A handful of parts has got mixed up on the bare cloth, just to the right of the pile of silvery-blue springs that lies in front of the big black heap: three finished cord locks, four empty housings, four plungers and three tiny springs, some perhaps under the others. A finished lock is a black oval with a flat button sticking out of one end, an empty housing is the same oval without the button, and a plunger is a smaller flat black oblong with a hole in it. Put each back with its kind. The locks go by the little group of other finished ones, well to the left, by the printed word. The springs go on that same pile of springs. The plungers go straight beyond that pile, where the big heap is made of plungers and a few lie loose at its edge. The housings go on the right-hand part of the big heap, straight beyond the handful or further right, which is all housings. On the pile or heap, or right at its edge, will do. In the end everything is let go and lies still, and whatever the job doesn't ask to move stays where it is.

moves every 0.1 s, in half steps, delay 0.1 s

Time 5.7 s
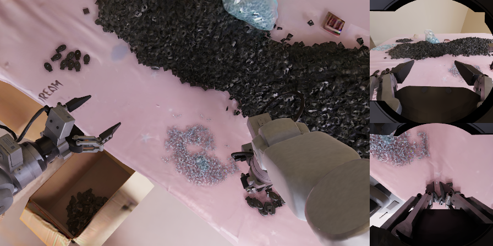C565 R539738319501600501596499528016e545589265 L457703354566526571573498432099e346680236

hold
R500502500
R500504500
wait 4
R500506500
R500508500
R499508498
R498508497
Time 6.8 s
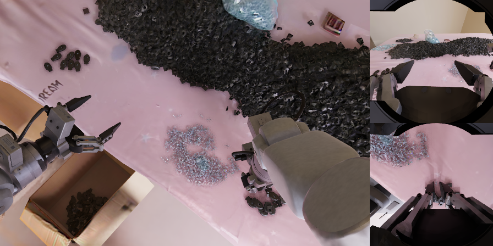C565 R539738320501600502596498527016e544589265 L457703354566526571573498432099e346680236

R499508496
R498508494
R498508494
R498508494
R498508494
R498508494
R498508494
R498508494
R498508494
R498508494
R498508494
R498504494
R498502494
R498502494498500501484
R498504494498500501484
R500502497500500500492
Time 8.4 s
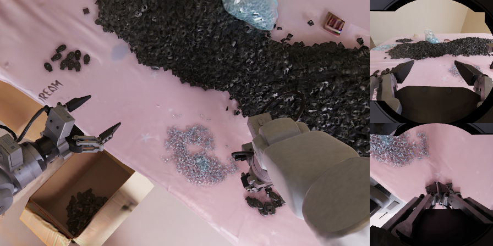C565 R539738320501600501596499527005e544589265 L457703354566526571573498432099e346680236

hold
hold
hold
hold
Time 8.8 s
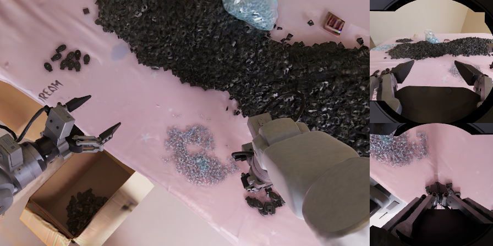C565 R539738320501600502596499527003e544589265 L457703354566526571573498432099e346680236

hold
R499484498
R499468498
R501448504e488456494
R501440504e484448492
R501448504
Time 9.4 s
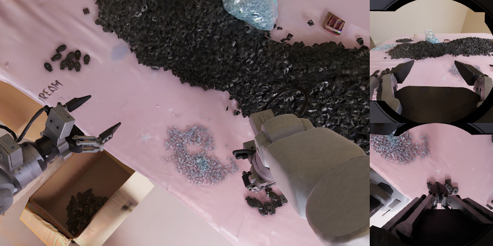C565 R539731319501600501596499527003e543584264 L457703354566526571573498432099e346680236

R500460503
R497480502
R500492503
R498496501
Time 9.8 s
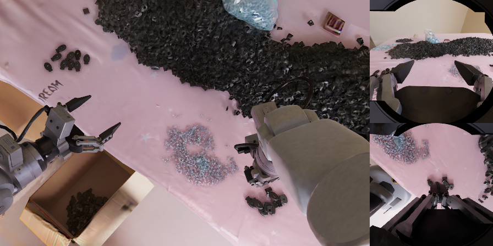C565 R539725319501600501596499527003e542578262 L457703354566526571573498432099e346680236

R498496501
R500496503
R500496503
R500498503
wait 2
R475500516502502499498
R450504530504506499498
